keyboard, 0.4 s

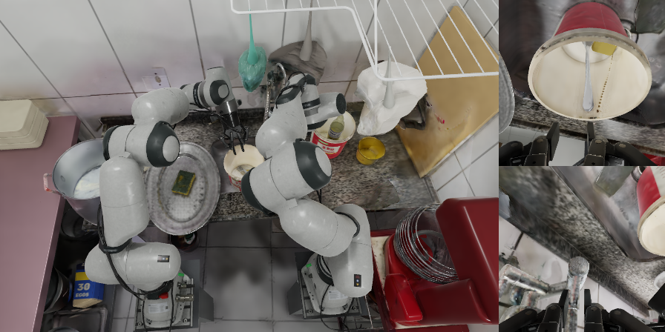R 100 1020 825, -55 70 46, -55 10 -83, 21. L -61 1109 691, 23 80 -56, 91 3 42, 35. Camera 1358, -1 87 48, 100 1 0

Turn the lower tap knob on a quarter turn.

R> a6 f5 s9 i9 q3 l4 L> x1
